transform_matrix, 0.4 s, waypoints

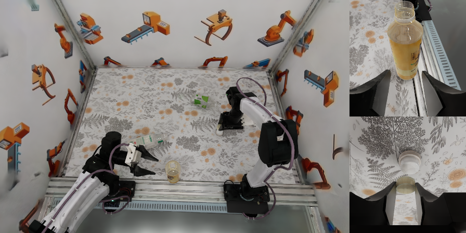R 308 -211 62, 0 2 -100, -100 -1 0, 29. L 71 106 154, -12 -98 -15, -99 12 0, 50. Camera -135 6 942, 49 2 -87, 3 -100 -1
right matrix: 0.007 -1.000 0.004 0.308 -1.000 -0.007 0.018 -0.211 -0.018 -0.005 -1.000 0.062; gripper: 0.029
left matrix: -0.022 -0.993 -0.119 0.071 -0.152 0.121 -0.981 0.106 0.988 -0.003 -0.153 0.154; gripper: 0.050

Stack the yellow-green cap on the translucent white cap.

right matrix: -0.003 -1.000 -0.014 0.304 -1.000 0.003 0.001 -0.214 -0.001 0.014 -1.000 0.059; gripper: 0.025
left matrix: -0.015 -0.992 -0.122 0.071 -0.155 0.123 -0.980 0.106 0.988 0.004 -0.156 0.154; gripper: 0.051
